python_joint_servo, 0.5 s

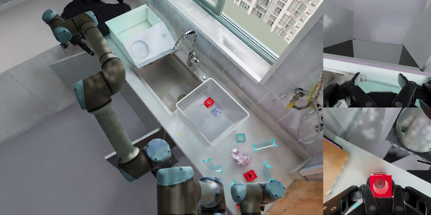R joints 54 -117 155 -123 -101 -60, 202 -250 741, -19 -9 -98, -44 90 1, 45. L joints 175 -42 41 -81 -110 82, 36 976 898, 33 -18 -93, -5 98 -20, 88. Camera -132 8 1928, 26 34 -91, 80 -60 0
right.servo_j([0.951, -2.039, 2.703, -2.140, -1.759, -1.053])
right.gripper.move(0.045)
left.servo_j([3.046, -0.731, 0.722, -1.409, -1.927, 1.427])
left.gripper.move(0.088)

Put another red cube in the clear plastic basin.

right.servo_j([0.962, -2.105, 2.645, -2.017, -1.758, -1.041])
right.gripper.move(0.005)
